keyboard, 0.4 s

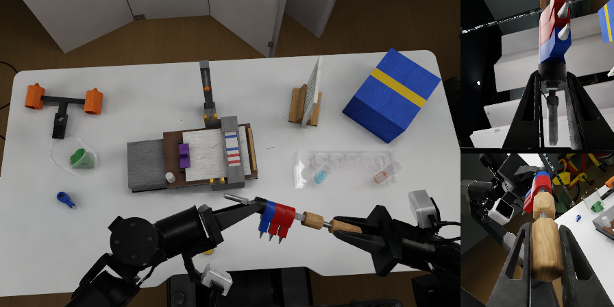R 175 572 56, -95 -19 24, 9 58 81, 22. L 34 549 86, 93 5 36, -13 97 21, 23. Camera 895, 0 95 30, 100 0 0

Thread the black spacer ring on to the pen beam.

R> x22 L> s1 z21
